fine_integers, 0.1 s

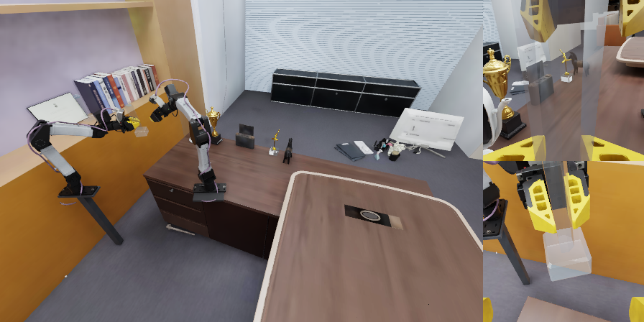R 246 -89 379, 7 89 -46, 100 -9 -3, 77. L 256 30 329, 10 -99 6, -99 -10 -6, 19. Camera -829 -583 908, 77 -1 -64, -2 -100 -1
24627,-8912,37876,-16327,-14732,-9726,7717,25582,3042,32865,12102,-11670,13559,1929

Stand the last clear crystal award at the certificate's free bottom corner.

23017,-12517,40133,-15692,-15005,-9694,7783,29062,6635,30695,14482,-10343,14446,1294
